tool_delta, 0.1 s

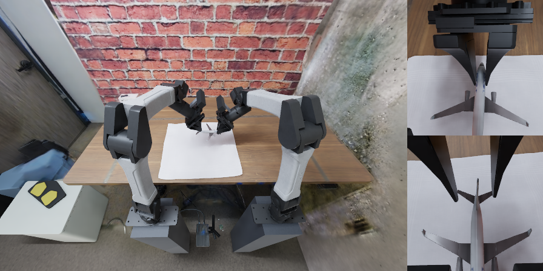R 71 520 511, -76 65 -3, -1 3 100, 12. L -30 484 511, 71 70 9, 7 5 -100, 40. Camera 633, -1 73 68, 100 2 0

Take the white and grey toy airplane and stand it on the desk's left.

R500500500500500500488 L496500531492498500501
